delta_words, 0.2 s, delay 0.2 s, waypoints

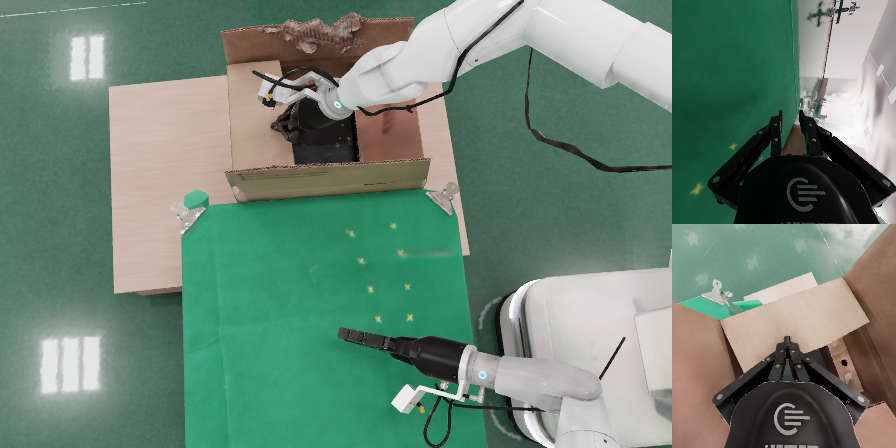R -122 1226 514, -52 84 14, 27 1 96, 0. L 24 1236 86, -88 41 25, -39 -91 11, 29. Camera 1327, 0 97 24, 100 0 0

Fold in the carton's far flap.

R right 6 down 14 away 1 tipaway 0 L right 0 tipaway 0 open 1
